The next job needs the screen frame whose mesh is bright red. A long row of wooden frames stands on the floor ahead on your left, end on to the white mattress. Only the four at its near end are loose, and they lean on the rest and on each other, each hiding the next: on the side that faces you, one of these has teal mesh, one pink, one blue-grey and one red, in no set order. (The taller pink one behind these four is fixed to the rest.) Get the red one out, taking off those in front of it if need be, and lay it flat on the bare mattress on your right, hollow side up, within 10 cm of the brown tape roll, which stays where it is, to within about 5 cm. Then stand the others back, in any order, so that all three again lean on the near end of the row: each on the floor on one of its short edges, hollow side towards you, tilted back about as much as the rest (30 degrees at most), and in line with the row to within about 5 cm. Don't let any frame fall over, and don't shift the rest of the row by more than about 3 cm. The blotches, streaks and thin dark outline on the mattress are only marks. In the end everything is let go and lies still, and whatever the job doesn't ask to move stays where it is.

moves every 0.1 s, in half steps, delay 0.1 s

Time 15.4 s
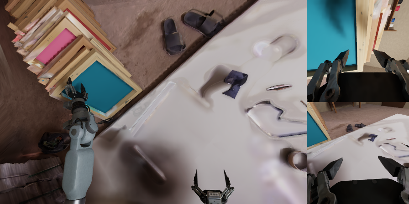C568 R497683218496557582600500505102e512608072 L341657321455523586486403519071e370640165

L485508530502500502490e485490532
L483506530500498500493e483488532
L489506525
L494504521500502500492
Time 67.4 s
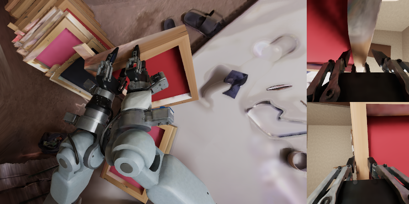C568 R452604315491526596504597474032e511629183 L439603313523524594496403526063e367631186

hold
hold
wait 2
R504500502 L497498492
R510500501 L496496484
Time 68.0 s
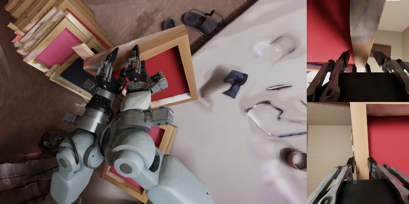C568 R452604315491526596504597474032e511629183 L439603312523524594496404526063e367632186

R523500504 L490488463
R535500506 L486484447
R549502509498500500490 L480482442502502500507
R558502512 L474482442502502500507
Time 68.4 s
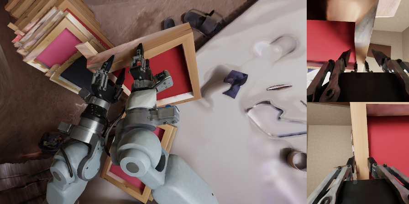C568 R456604316491526596504597474032e514629182 L436602305523525594496404526064e363633182

R570502513498502498490 L464482445500500500506e487516453
R574502514 L460480448e493518448
R576504514496502500490 L459486452
R576504514 L455490456
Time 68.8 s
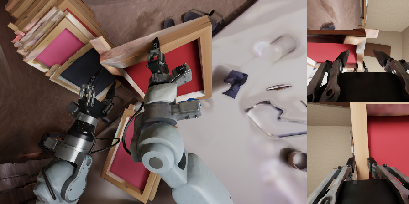C568 R469604318491527596504596473032e520627180 L428599294523525594496404526071e359635173

R578506514 L464502464496502500500
R578506516496502498490 L473510471494502501500e492506465
R576508512 L482520480492504503505e503508472
R575506510 L488530483490504501500
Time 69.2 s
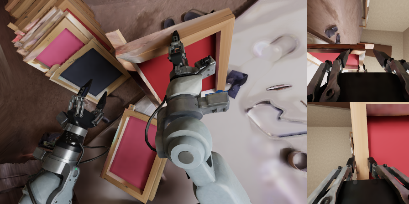C568 R484605321491530595504595470032e528625178 L421601287524529593498405530072e354635166

R570506499496502500490 L491534489488504501500
R563516487492502499490 L493538491488504503500
R551516472492500499490e521504468 L491538493488504503500
R544514461494500499490e518508462 L493544493486504503500
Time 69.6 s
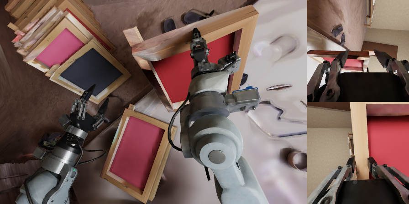C568 R495606320492533594505595468032e533624174 L420607285526536590500407537075e353635163

R537516448494500501490 L491542495488502503500
R532520440492500499490 L493542493488504503500
R528522437492500499490 L495542490486504503505
R528520437492500499490 L493540493486504503505
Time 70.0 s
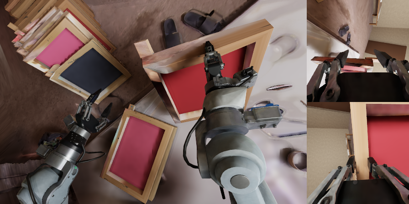C568 R502609309492537593505593463032e538625165 L418616283527545585504411545076e350635162

R530522437492500499490 L495540492488504503500
R530522439492500499490 L491540495488502503500
R530524437490500499490 L493544493486504503500
R530524437490500499490e514500442 L493542493486504503500
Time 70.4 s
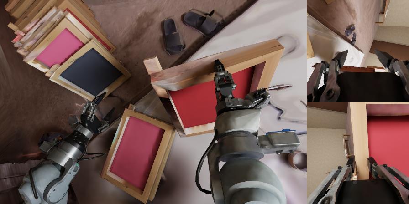C568 R507613297492542590506591458032e543625154 L417624282528553580507416553080e349634162

R530522437492500499490e512500438 L491540493488504503500
R529524435492502499490 L493540495488504503500
R529526435492502497490 L491542493486504503505
R529528435490500499490 L493542493486504503505
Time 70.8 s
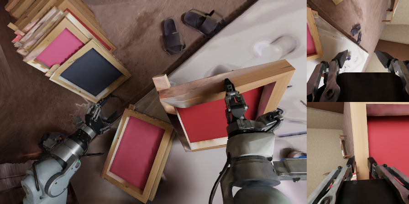C568 R512617284493547588507588453032e546624142 L415633280528561574511421561081e347633161

R529528435490500499490 L493540495488504503505
R531528434490500497490 L495540494488504503500
R529528435490500499490 L493540493488504503500e479486510
R531530434492500499490e494490428 L493540493486504503500e475484513
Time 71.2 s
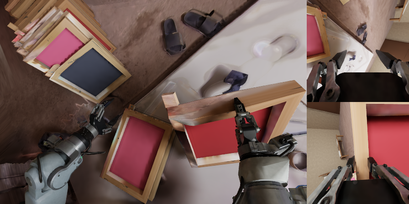C568 R518623270493553585507585448032e548621127 L414642278529569566515428568086e345632162

R531530434492500497490 L493542495486504503500
R529530435490502499490 L497542492488504503500
R526532437490500499490 L495542492488504503500
R526534437490500499490 L495542490486504503500e481486514
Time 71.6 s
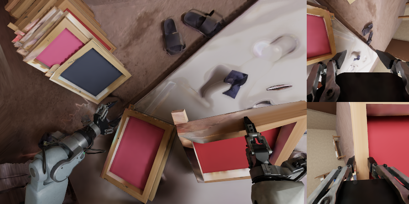C568 R523628257493557582509582443032e547618114 L412650277529575559518435574086e342630164

R526540441488498499490 L493542493486504503505e478482516
R520546446488496499490 L493542493488504503505
R517554452488496497490 L495542492488504503505
R514560456486494497490 L495542490486504503500
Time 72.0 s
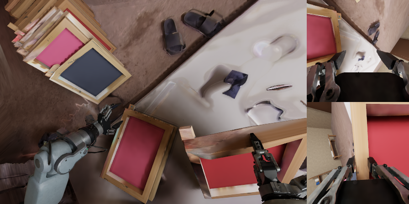C568 R527635247492563578511578438032e544615103 L410659275528581552522442579091e339627166

R510568461484492498490 L495540492486504503500e482482520
R508572465484492498490 L495542492486504503500e478480522
R502574466484490498490 L491542495488504505500
R500576466484490498490 L495542492488506503500
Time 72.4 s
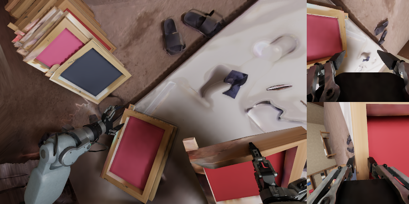C568 R527647241488569571517572433032e545612099 L409667274527586543525450583092e337625170

R498574482482494498490 L495542490486506503500
R496572498479496496490 L495542492486504503500e490484521
R490564523481496496490 L499540492486504501505e486482524
R490560537481498496490e525524584 L491542493488504503505
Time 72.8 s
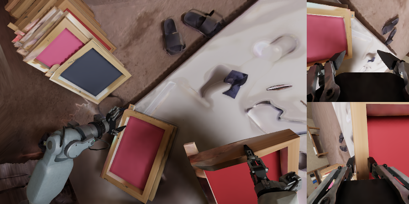C568 R526659240488577563521564426032e547612103 L408674272527590535529458586093e337624172

R488560541479500494490e516530593 L493542493488504503505
R490560541479500494490 L495544490486504503500
R490560539479500496490 L497540492486504503500e497484526
R494564537479500494490 L497540492486504503500e493480529
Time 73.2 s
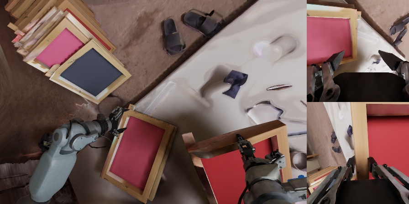C568 R523670248490584553524554419032e550617120 L406683270526593526532467589098e337622176

R494568535479500494490 L489540495488504505500
R493568531479500496490 L493540493488504503500
R493570527479500496490 L499528494492502501500
R495570527477500494490 L502518496494502501500e494486517
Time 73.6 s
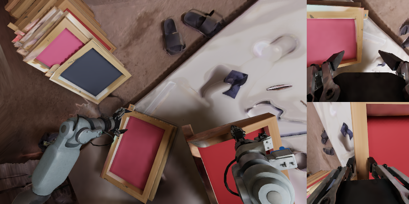C568 R521682256493590542526542413032e548622137 L404690269524596517535475590098e337620180

R496572523477500494490e488506576 L504508498e488480517
R498572520479500494490e490500573 L498502502
R502576516477502494490
R497578514477502494490
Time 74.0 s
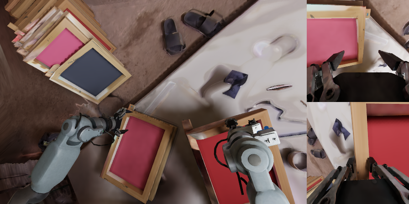C568 R519697263497596529527528408032e543625153 L404692268523596515536477590098e335618182

R499578510477500494490
R501576508477500494490 Le491488507
R505576506477502494490e471494567 Le489486507
R506572501479502494490e474492563 L496500500
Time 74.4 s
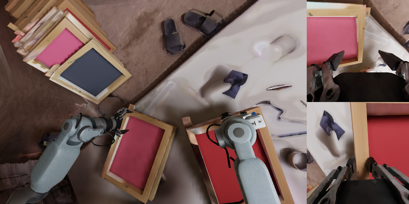C568 R518709267500598518528517406032e536626164 L405692268524596515536477590098e335617183

R508550495485502495490
R507542491485500495490
R507544491486500497490
R507540491488502497490
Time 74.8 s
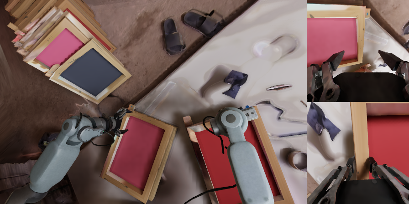C568 R517718268503599510529508405032e532625173 L405692268524596515536477590098e334617183

R509534491490502497490
R507528489490500497490
R507524489492500497490
R507522489492502499490e500490518
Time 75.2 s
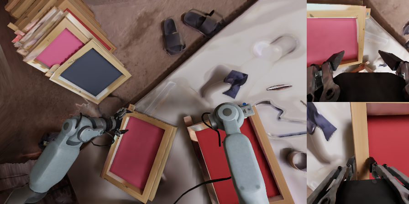C568 R517723269504600505529504404032e528625179 L405692268524596515536477590098e334616183

R507522489492502499490e500488518
R509522489492502497490 Le494492505
R509520487492500497490 Le494492505
R507514487
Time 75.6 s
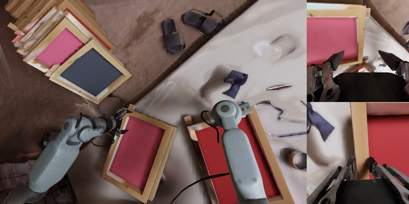C568 R517726269505600502528501404032e527623182 L405692268524596515536477591098e334616183

R509508487
R509506487
R509506487
R509506487
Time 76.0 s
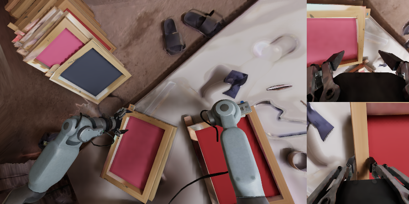C568 R517727269505600501529500404032e526623183 L405692268524596515536477590098e334615183

R507504487
R503502492
R503502494
R502502496
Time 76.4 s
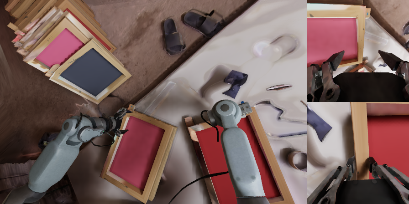C568 R518727268506600500529499404032e526623183 L405692268524596515536477590098e334615184

R502502496
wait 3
R500500500500500500533
R500498500500500500533
R498498502502500500528
